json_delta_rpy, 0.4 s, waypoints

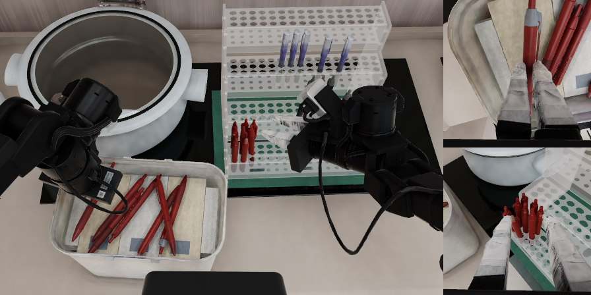R 434 -97 198, 55 74 -39, 78 -62 -10, 33. L 325 180 176, 18 -6 -98, -32 -95 0, 8. Camera -1 -4 854, 52 -1 -86, 0 -100 2

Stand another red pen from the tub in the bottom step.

{"right": {"position": {"x": -61.6, "y": -20.0, "z": 83.9}, "rotation": {"roll": 10.9, "pitch": 16.7, "yaw": -2.7}, "grip": 0.34}, "left": {"position": {"x": 0.9, "y": -39.4, "z": 42.9}, "rotation": {"roll": -3.5, "pitch": -7.3, "yaw": -5.0}, "grip": 0.00}}
